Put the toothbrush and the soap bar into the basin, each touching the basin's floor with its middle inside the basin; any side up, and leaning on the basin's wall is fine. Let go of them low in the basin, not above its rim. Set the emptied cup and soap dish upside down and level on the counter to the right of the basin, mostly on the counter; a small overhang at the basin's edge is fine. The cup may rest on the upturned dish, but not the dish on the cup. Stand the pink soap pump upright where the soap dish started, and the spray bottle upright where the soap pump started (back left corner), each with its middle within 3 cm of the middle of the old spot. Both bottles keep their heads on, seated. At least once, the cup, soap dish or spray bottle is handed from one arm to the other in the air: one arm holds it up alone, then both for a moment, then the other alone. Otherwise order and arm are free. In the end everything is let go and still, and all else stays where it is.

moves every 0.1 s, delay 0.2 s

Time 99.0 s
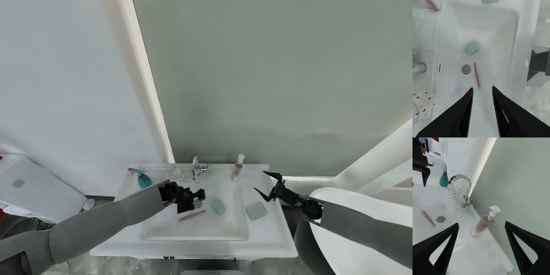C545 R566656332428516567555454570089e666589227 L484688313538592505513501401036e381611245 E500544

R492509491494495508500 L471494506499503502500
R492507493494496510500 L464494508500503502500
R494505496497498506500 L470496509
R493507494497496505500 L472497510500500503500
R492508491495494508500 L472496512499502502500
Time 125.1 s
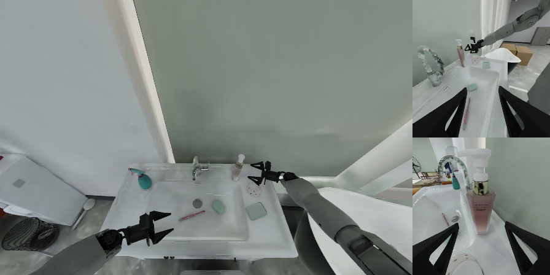C545 R570690366410519539539500592089e622634247 L466667291593517533534499406059e366596198 E500544

R495500501
R490501504
R481503506
R474504510500502500500
R481502506
R484501504
R486503506
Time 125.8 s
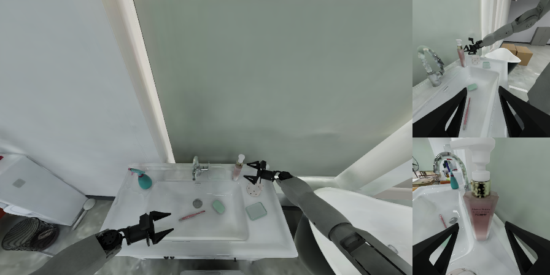C545 R564692368410519540540499591089e619635249 L466667291593517533534499406059e366596198 E500544

R490501506
R489499506
R489501504
R490501505
R491501505
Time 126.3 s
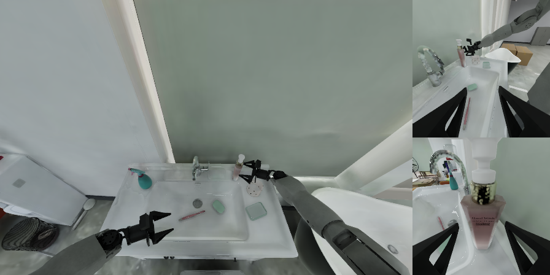C545 R558693370410519540540499592089e616636251 L466667291593517533534499406059e366596198 E500544

R495500503
R496501502
R495501503
R493501504
R492500503
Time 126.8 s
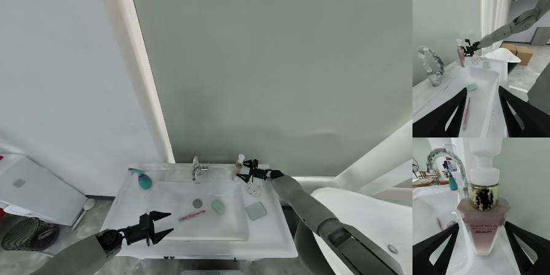C545 R555693372410519539540499592089e613637252 L466667291593517533534499406059e366596198 E500544

R495500502500500501460
R499500501499500500460
R501500500499500500471
R500499500500500500479
R500499500500500500480
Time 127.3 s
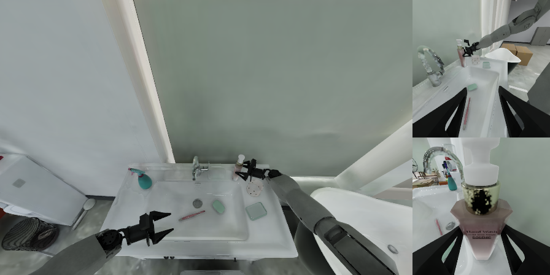C545 R553694373410519540541500591067e612637253 L466667291593517533534499406059e366596198 E500544

R500499500500500500480
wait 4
R500496500
R500492500
R501494495
R501495493
R501496495
R500499498
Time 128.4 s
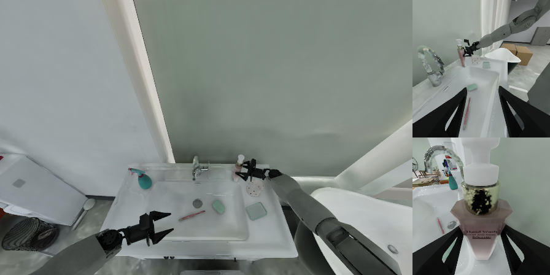C545 R552694372410521539540500592066e613637253 L466667291593517533534499406059e366596198 E500544

R500501499
R500503499
R500504499
hold
hold
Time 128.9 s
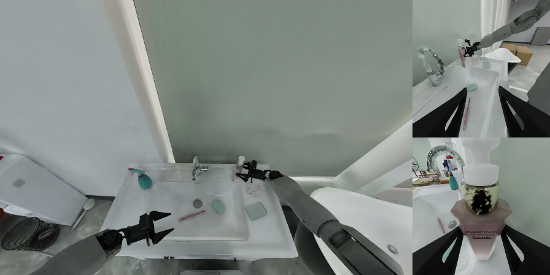C545 R553694370410520539540500592066e614637251 L466667291593517533534499406059e366596198 E500544

hold
hold
R499500500500501500523
R499500500500500500523
R500500500500500500518
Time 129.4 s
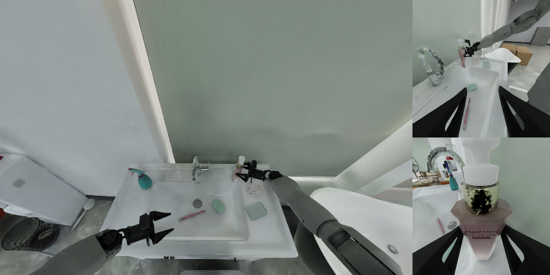C545 R553694371410519539540500592068e613637251 L466667291593517533534499406059e366596198 E500544

hold
hold
R501498500
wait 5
R505499498
R509498496
R516497493
R521495491
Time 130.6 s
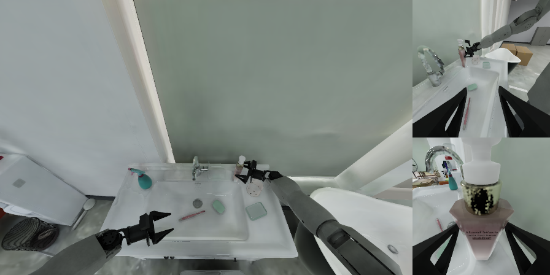C545 R553694371411520540541500591087e613637251 L466667291593517533534499406059e366596198 E500544

R528494489
R532494487
R533491486
R529488487
R524488489
